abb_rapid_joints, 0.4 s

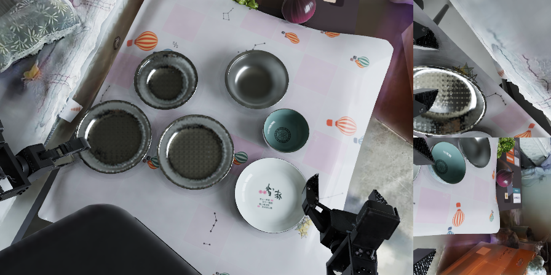R joints 32 -8 -2 -140 -6 46 5, 383 -219 157, 83 13 -55, 15 -99 -1, 82. L joints 43 17 33 -113 94 49 22, 222 350 34, 54 -22 -81, 63 -53 56, 26. Camera 167 -12 902, 23 10 -97, 41 -91 0
T_ROB_R: MoveAbsJ [31.7,-7.7,-2.4,-140.3,-5.6,46.2,5.2], vmax, fine, tool0;
T_ROB_R: g_MoveTo 82.4;
T_ROB_L: MoveAbsJ [42.6,17.0,32.8,-113.0,94.4,49.2,22.2], vmax, fine, tool0;
T_ROB_L: g_MoveTo 26.3;

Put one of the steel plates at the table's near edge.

T_ROB_L: MoveAbsJ [42.9,19.3,30.7,-112.0,95.4,47.0,21.8], vmax, fine, tool0;
T_ROB_L: g_MoveTo 0.0;
